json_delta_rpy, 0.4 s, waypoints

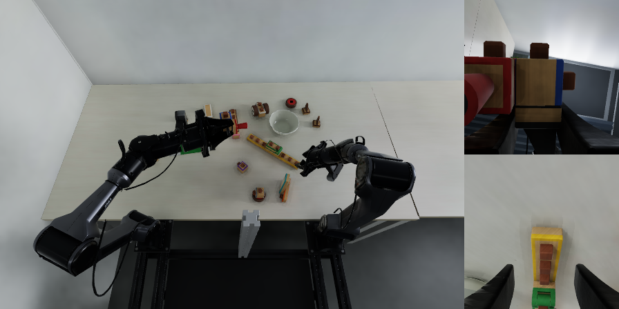R 284 -254 61, 31 36 -88, -81 58 -5, 50. L 217 38 380, 39 -92 -7, 16 0 99, 31. Camera -170 16 934, 48 1 -88, 2 -100 0

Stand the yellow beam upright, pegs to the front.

{"right": {"position": {"x": 18.1, "y": 29.1, "z": -44.1}, "rotation": {"roll": 3.4, "pitch": 1.5, "yaw": 0.1}, "grip": 0.51}, "left": {"grip": 0.00}}
